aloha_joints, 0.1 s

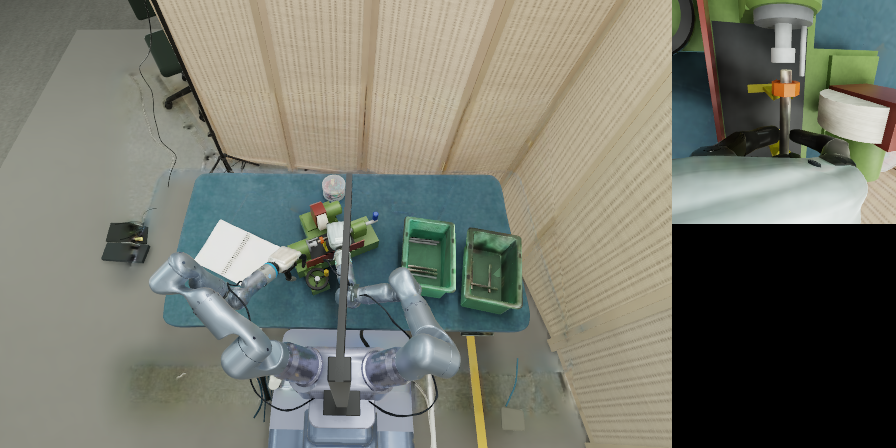R joints 79 -121 26 -63 -24 77 -58, 497 48 123, 31 14 -94, 85 40 34, 9, tips 1 107 99, -20 120 129, -26 79 87, -42 75 79, -59 69 78. L joints -53 -53 5 -125 50 50 17, 329 164 169, -18 -36 -91, 85 -52 4, 44, tips 4 87 123, 21 126 146, 30 69 105, 44 68 91, 58 62 77. Camera -152 -7 1407, 48 3 -88, 3 -100 -2
[-0.930, -0.930, 0.086, -2.184, 0.880, 0.865, 0.292, 0.42, 0.004, 0.087, 0.123, 0.021, 0.126, 0.146, 0.030, 0.069, 0.105, 0.044, 0.068, 0.091, 0.058, 0.062, 0.077, 1.371, -2.110, 0.459, -1.095, -0.415, 1.336, -1.019, 0.09, 0.001, 0.107, 0.099, -0.020, 0.120, 0.129, -0.026, 0.079, 0.087, -0.042, 0.075, 0.079, -0.059, 0.069, 0.078]

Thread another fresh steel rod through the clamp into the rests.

[-0.930, -0.930, 0.086, -2.184, 0.880, 0.865, 0.292, 0.50, 0.003, 0.087, 0.123, 0.021, 0.126, 0.146, 0.030, 0.069, 0.105, 0.044, 0.068, 0.091, 0.058, 0.062, 0.077, 1.368, -2.127, 0.450, -1.060, -0.425, 1.320, -1.001, 0.00, 0.001, 0.107, 0.099, -0.020, 0.119, 0.129, -0.026, 0.079, 0.087, -0.042, 0.075, 0.079, -0.059, 0.069, 0.078]
